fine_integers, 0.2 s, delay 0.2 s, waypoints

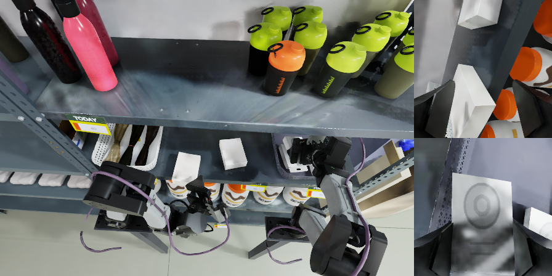R 279 -336 93, 84 19 -50, 21 -98 -2, 67. L 127 26 45, 85 -48 -21, -40 -34 -85, 77. Camera -177 1 820, 56 3 -83, 6 -100 0
27871,-33575,9276,-26120,-2604,-15011,6737,12699,2627,4466,-15565,15646,-17243,7712

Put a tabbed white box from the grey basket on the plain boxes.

28379,-33752,10367,-25907,-2810,-15451,2678,10638,4949,3783,-11499,16894,-16186,8488
